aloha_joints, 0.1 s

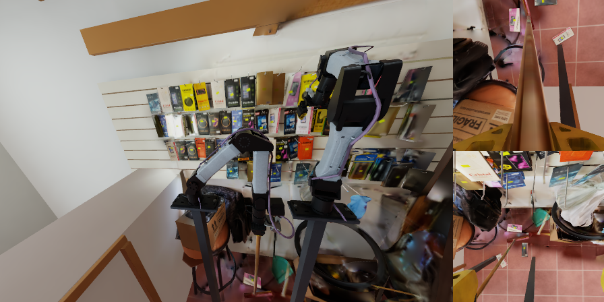R joints -12 77 99 -83 -7 -11, 277 -286 571, 49 2 -87, 2 -100 -1, 82. L joints -86 139 49 2 -9 7, 46 -29 64, 16 -1 -99, -99 6 -16, 22. Camera -416 12 672, 91 18 -36, 16 -98 -7
[-1.501, 2.434, 0.849, 0.035, -0.163, 0.127, 0.23, -0.203, 1.337, 1.724, -1.451, -0.120, -0.191, 0.87]

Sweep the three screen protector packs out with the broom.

[-1.566, 2.463, 0.781, 0.143, -0.271, 0.212, 0.00, -0.203, 1.337, 1.724, -1.451, -0.120, -0.191, 0.88]
